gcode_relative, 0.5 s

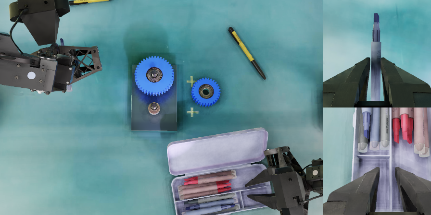R -173 -204 16, -13 67 -73, 98 19 -1, 16. L 76 185 110, 40 10 -91, 20 -98 -1, 10. Camera -160 5 804, 21 -2 -98, 0 -100 2

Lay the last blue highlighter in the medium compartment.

T1 G91 G1 X0.2 Y0.0 Z0.4 A0.0 B0.0 C0.0 S15.9
T2 G91 G1 X-48.9 Y-53.0 Z5.7 A-0.1 B0.4 C-13.2 S0.0
